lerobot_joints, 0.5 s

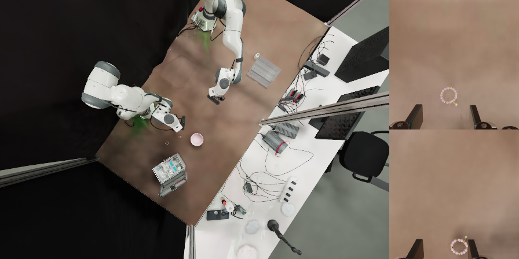R joints 1 -12 12 -172 6 160 -21, 303 -469 64, 0 0 -100, 47 -88 0, 51. L joints -35 55 -25 -71 25 121 30, 473 -56 60, 0 0 -100, -100 5 0, 55. Camera 500 -452 1294, -2 3 -100, 82 57 0
{"right_j1.pos": 1.2, "right_j2.pos": -12.5, "right_j3.pos": 11.8, "right_j4.pos": -172.5, "right_j5.pos": 5.9, "right_j6.pos": 160.0, "right_j7.pos": -21.5, "right_grip.pos": 58, "left_j1.pos": -34.8, "left_j2.pos": 55.0, "left_j3.pos": -25.5, "left_j4.pos": -70.7, "left_j5.pos": 24.9, "left_j6.pos": 120.6, "left_j7.pos": 30.1, "left_grip.pos": 62}

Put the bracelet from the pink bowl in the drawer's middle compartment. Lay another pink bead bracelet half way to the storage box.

{"right_j1.pos": 0.0, "right_j2.pos": -14.5, "right_j3.pos": 9.9, "right_j4.pos": -174.6, "right_j5.pos": 6.3, "right_j6.pos": 160.3, "right_j7.pos": -22.1, "right_grip.pos": 57, "left_j1.pos": -35.1, "left_j2.pos": 55.0, "left_j3.pos": -25.3, "left_j4.pos": -70.6, "left_j5.pos": 25.1, "left_j6.pos": 120.6, "left_j7.pos": 29.8, "left_grip.pos": 61}
